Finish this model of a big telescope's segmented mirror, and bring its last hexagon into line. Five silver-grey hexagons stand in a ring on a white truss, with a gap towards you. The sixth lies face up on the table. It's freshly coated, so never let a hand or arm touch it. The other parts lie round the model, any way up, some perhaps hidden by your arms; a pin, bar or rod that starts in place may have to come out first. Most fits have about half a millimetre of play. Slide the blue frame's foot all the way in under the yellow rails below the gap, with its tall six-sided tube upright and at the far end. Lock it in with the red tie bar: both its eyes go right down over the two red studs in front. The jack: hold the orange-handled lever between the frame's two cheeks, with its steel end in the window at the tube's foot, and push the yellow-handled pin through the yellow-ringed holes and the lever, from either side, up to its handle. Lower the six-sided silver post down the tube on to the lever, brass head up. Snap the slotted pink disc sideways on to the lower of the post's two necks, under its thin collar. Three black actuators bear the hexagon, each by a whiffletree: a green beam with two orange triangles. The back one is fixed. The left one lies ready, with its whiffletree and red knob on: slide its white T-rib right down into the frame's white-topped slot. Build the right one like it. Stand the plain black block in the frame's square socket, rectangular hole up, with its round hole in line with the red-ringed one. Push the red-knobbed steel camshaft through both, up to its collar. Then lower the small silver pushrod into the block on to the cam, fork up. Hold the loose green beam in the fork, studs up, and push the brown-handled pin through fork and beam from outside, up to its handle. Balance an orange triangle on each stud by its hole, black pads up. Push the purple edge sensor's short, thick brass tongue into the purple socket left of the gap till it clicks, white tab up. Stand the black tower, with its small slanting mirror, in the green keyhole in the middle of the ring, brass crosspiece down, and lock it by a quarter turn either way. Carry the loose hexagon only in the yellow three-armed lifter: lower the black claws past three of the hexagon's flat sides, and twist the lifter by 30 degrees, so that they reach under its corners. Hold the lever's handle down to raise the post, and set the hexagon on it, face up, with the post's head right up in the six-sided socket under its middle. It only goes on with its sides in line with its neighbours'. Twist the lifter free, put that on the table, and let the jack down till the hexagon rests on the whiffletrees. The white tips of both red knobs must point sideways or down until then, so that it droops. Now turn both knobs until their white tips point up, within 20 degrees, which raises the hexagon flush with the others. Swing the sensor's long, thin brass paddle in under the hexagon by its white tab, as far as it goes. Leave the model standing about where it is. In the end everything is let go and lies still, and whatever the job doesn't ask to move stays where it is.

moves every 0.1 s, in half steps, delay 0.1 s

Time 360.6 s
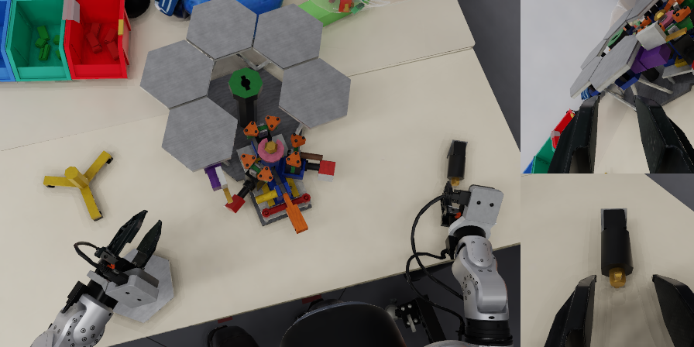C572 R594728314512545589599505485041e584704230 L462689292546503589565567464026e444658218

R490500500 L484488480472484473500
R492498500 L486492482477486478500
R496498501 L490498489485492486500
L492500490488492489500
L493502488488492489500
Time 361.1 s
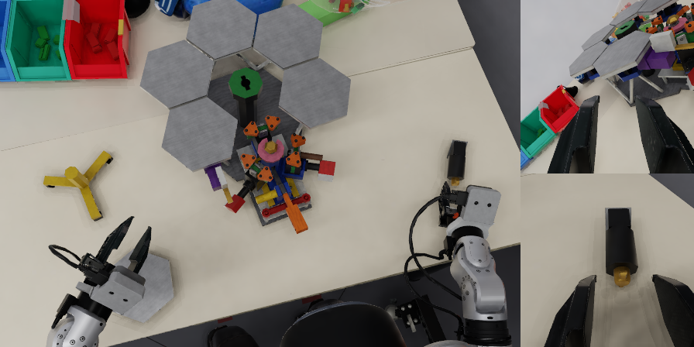C572 R593728314511544589599505486041e583704230 L460685288538510592577551462026e447650213

L489500485486492488500
L489498485486492488500
L489498487486490488500
L490502489490492491500
L494506492493496494500
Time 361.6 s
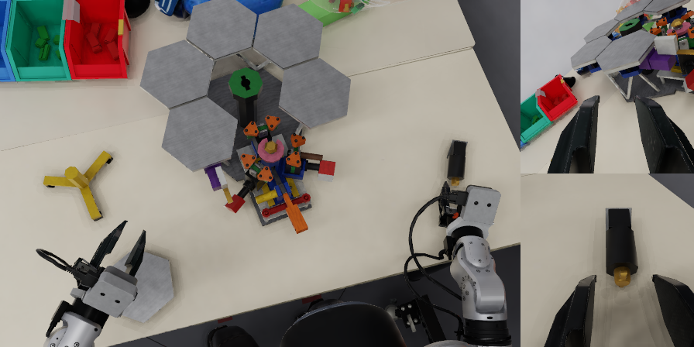C572 R593728314511544589599505486041e583704230 L459683286535514593583543463026e449647212

L495508495495498497500
L497508495
L497508495
L497508495
L497506495
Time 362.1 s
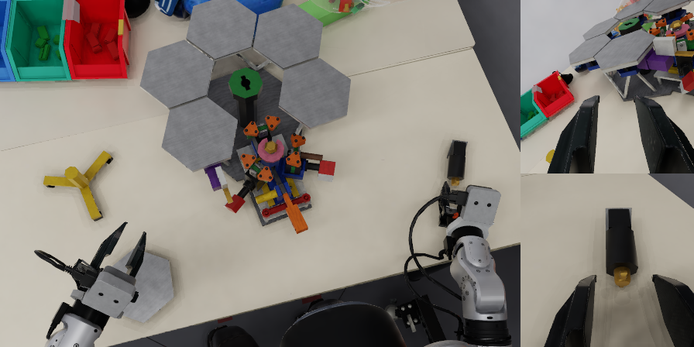C572 R593728314511544589599505486041e583704230 L459684286534515593583541463026e449647212

L499504498
hold
hold
hold
R501508513
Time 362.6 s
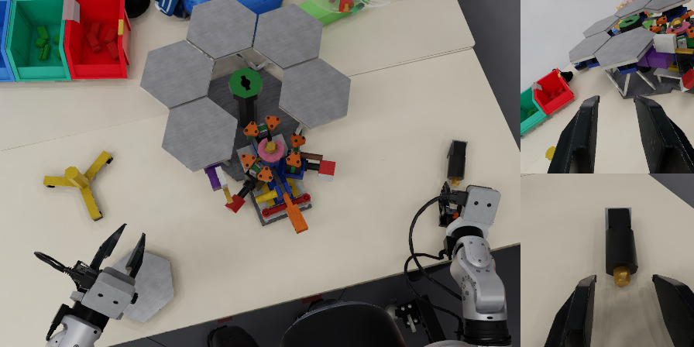C572 R593728314511544589599505486041e583704232 L458684286534515593584540463026e449647212

R505516524
R504518528499500498500
R504512515
R503508513
R503506515
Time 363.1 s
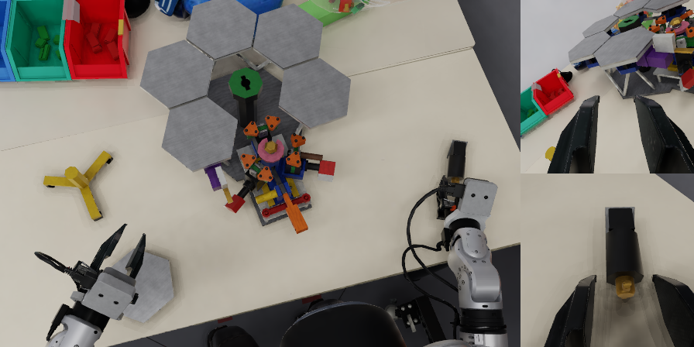C572 R594731318512545589599504485041e583705235 L458684286534515593583540463026e449647212

R504506519
R503504513
R503504513
R503502515
R502502517
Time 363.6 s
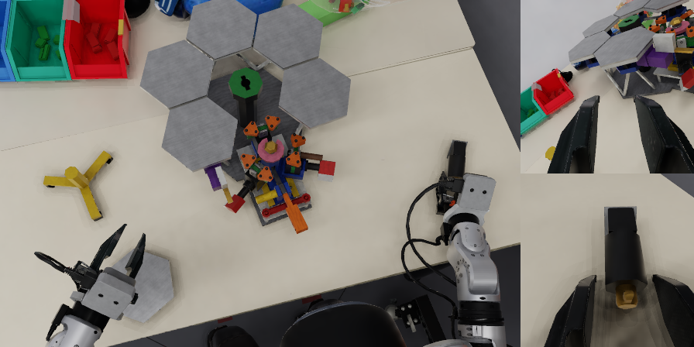C572 R594733321512545589599504485041e582705237 L458684286534515593583541463026e449647212

R502502511500498498460
R501500506500498498460
R501496504500498498473
R499496504500498498473
R499496504500500500473
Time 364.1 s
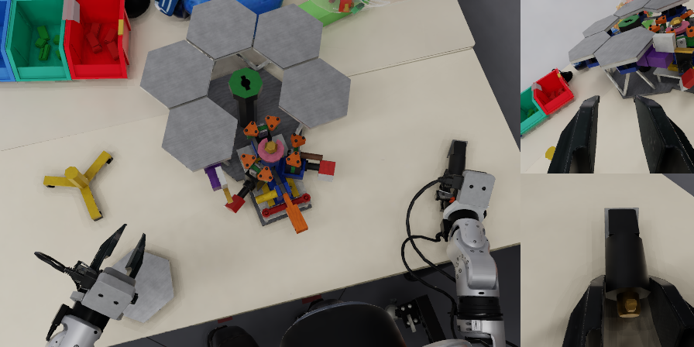C572 R595733322511545589599504485028e582705239 L458684286534515593583541463026e449647212

R499496504
R500496502
R500496502
hold
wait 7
R497478497500498500490 L480482499493506496517
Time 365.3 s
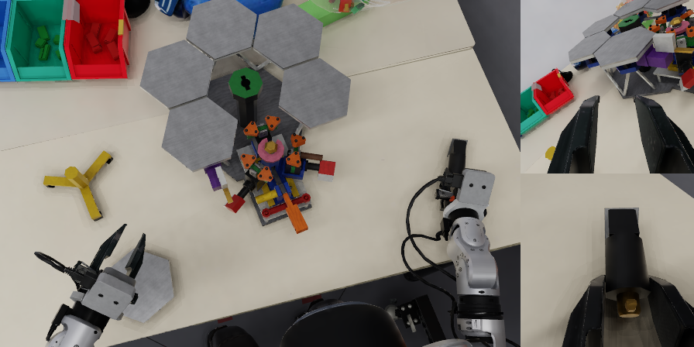C572 R594732323511545589599503486028e583704238 L458684285535516592583540461029e449647212

R493456496 L457466500487512493517
R467452484500484510490 L449458506483516486509
R443462474499472520490 L456460510482520481500
R452480478498478518490 L475474510487514485500
R447478479500476518490 L495486511488512483500
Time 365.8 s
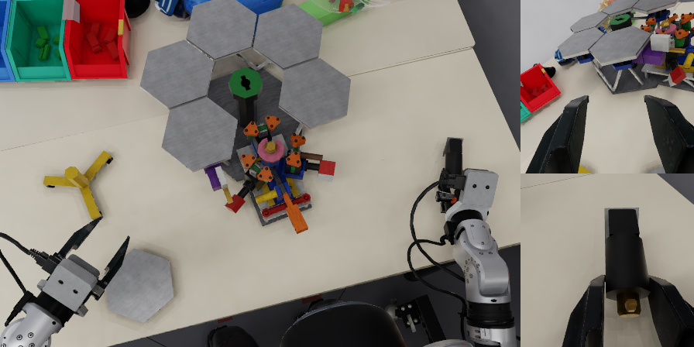C572 R587724320497545589599511498028e585703236 L452680285549525584581525446042e448648213

R441478473499472520490 L512496511484516480500
R452482478498478516490 L512494511489512485500
R448480477498478518490 L520498511490512483500
R439478473497472520490 L532504512487516478500
R452482476498478518490 L526500511490514483500
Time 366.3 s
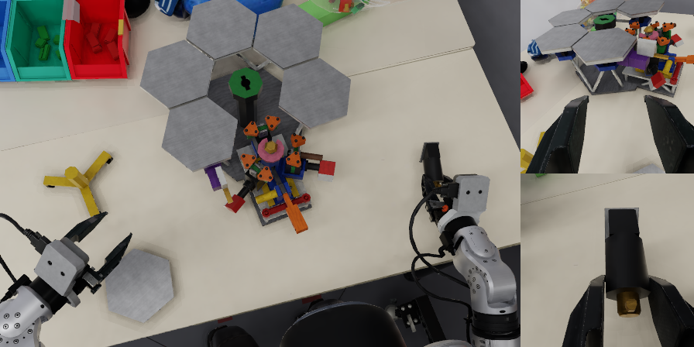C572 R574720316474544586596524516028e587702234 L457683286561526575576505436042e446652215

R450480476500476518490 L531498510490512481500
R441478471499472522490 L541500508489514477500
R450484476498478518490 L535498507493512480500
R449482473498476518490 L536494505493514478500
R442478469497472522490 L542492504492514473500
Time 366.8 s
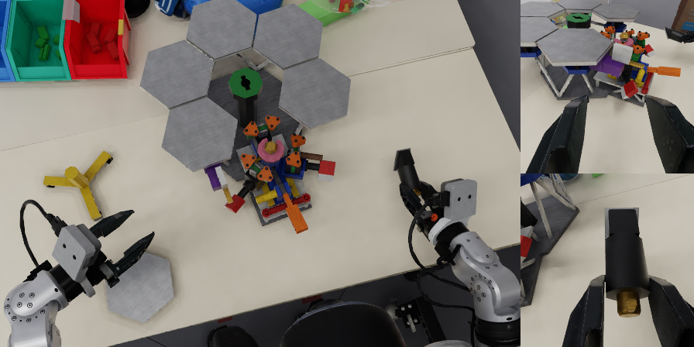C572 R564716312457540581589534531028e587701233 L463685287570524567571490430042e445655218

R453484474496478517490 L536490505493512478500
R449482473498476518490 L534486502493512478500
R439476471497472522490 L539482501492514473500
R450482476498478518490 L533482502495512478500
R447482473495476519490 L533480500495512476500
